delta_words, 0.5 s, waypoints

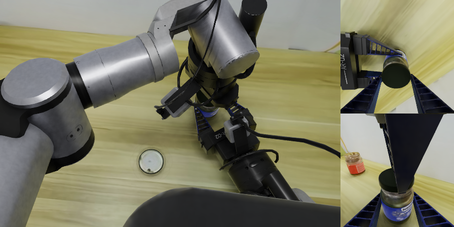R 83 837 294, -47 12 88, 88 0 47, 57. L 82 792 293, 0 100 0, -62 0 79, 57. Camera 884, 0 95 30, 100 0 0

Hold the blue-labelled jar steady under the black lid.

R right 0 tipaway 0 close 15 L right 1 down 7 near 2 cw 1 close 14
